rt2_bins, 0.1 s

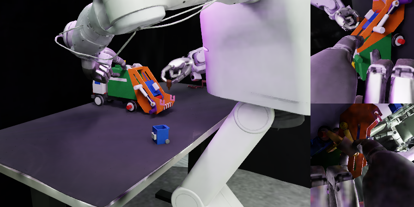R 406 -129 104, -9 78 -62, -97 -20 -11, 16, tips -37 -83 196, -34 -107 196, -18 -75 99, 1 -78 91, 19 -87 80. L 433 158 183, -39 -81 -44, 74 1 -68, 25, tips -43 79 196, -41 111 196, -17 75 101, 3 76 93, 21 82 84. Camera -227 922 338, 54 -80 -26, -83 -56 0

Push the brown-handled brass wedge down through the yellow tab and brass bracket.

0 132 131 129 133 131 126 255 128 128 128 128 128 128 128 128 128 128 128 128 128 128 128 128 128 128 128 128 128 180 128 128 128 128 128 128 128 128 128 128 128 128 128 128 128
